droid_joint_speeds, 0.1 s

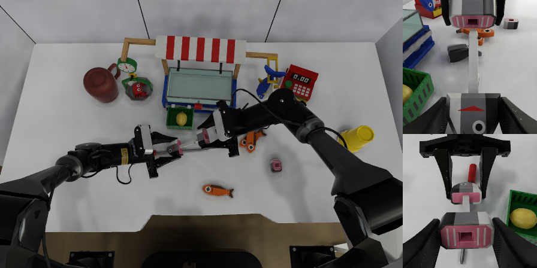R joints 19 112 -79 60 65 -112, 329 -11 113, -13 80 -59, 98 19 4, 46. L joints -8 108 -44 85 -58 -30, 314 73 57, 19 -90 -40, -98 -19 -3, 46. Camera 127 2 757, 31 -1 -95, -2 -100 0

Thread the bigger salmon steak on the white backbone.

[0.04, 0.02, 0.02, 0.03, -0.05, -0.01, 0.60, 0.00, 0.00, 0.00, 0.00, 0.00, 0.00, 0.65]
